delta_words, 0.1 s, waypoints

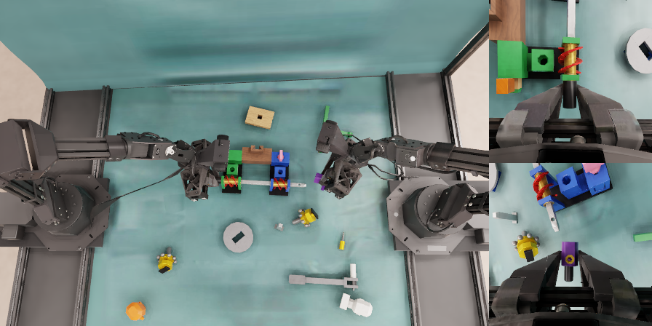R 190 964 243, -49 87 -11, 35 31 88, 22. L -88 984 241, 48 86 -17, -4 -17 -98, 15. Camera 1039, -1 96 28, 100 1 0

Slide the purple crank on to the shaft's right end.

R left 1 down 11 near 10 tipaway 5 ccw 9 tipleft 1 close 22 L near 1 tipaway 1 close 15
